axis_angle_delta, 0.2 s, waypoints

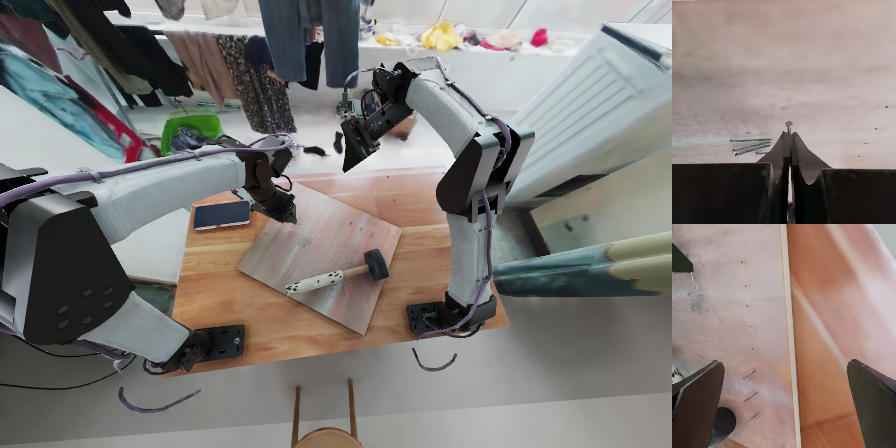R 429 -98 125, -7 71 -71, 68 -48 -55, 87. L 296 86 47, 2 -7 -100, 85 -52 6, 1. Camera 60 5 565, 38 -8 -92, -10 -99 5

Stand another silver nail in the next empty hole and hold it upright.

right rotation: 0.31 -0.84 0.45 0.1
left position: 0.2 -0.4 1.2; rotation: 0.02 -0.75 -0.66 11.9; gripper: 0.0
